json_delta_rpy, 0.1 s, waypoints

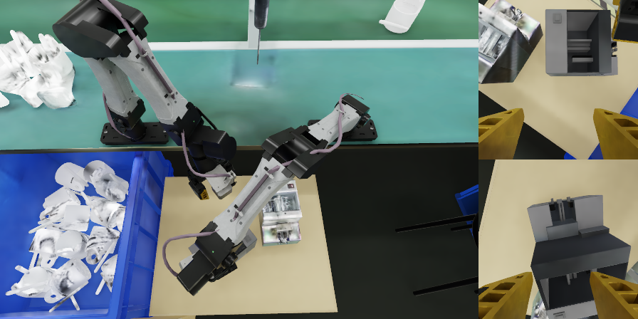R -337 68 -104, 9 9 -99, 87 47 12, 56. L -162 68 -36, -39 -23 -89, -59 81 5, 67. Camera -447 11 691, 46 -1 -89, -2 -100 0

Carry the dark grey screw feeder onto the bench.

{"right": {"position": {"x": -6.5, "y": -5.5, "z": 14.5}, "rotation": {"roll": 11.0, "pitch": 6.7, "yaw": -51.9}, "grip": 0.60}, "left": {"position": {"x": -42.5, "y": -28.9, "z": -36.5}, "rotation": {"roll": -0.4, "pitch": 0.9, "yaw": 1.3}}}
